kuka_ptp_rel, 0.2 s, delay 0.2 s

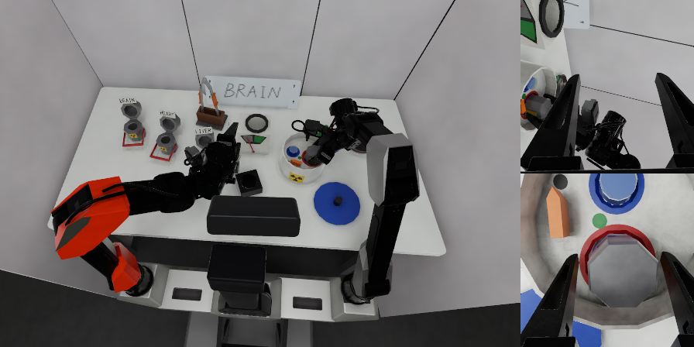R joints 11 119 -92 46 22 -54, 391 -200 98, 15 46 -88, 95 -31 0, 65. L joints -57 97 -63 -16 43 -111, 316 39 274, 95 -19 -25, 27 7 96, 62. Camera -125 -22 899, 48 0 -88, 3 -100 2

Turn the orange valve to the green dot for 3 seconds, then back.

R: PTP_REL {A1 1.65, A2 1.03, A3 -10.31, A4 10.79, A5 -2.77, A6 1.31}
R: GRIP(65.6)
L: GRIP(62.0)
